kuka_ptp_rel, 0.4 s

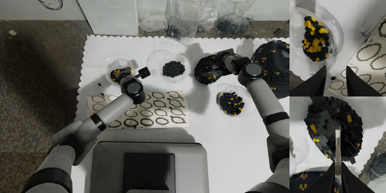R joints -28 46 -31 -83 -43 0 -60, 555 -308 163, 29 -3 -96, 92 28 27, 8. L joints -20 19 -49 -94 -42 78 -50, 471 126 108, 25 16 -95, -81 -50 -30, 29. Camera 198 9 939, 25 3 -97, 4 -100 -2

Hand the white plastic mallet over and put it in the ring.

R: PTP_REL {A1 0.88, A2 -3.04, A3 0.22, A4 4.30, A5 -2.60, A6 -1.36, A7 2.39}
R: GRIP(0.0)
L: GRIP(30.0)
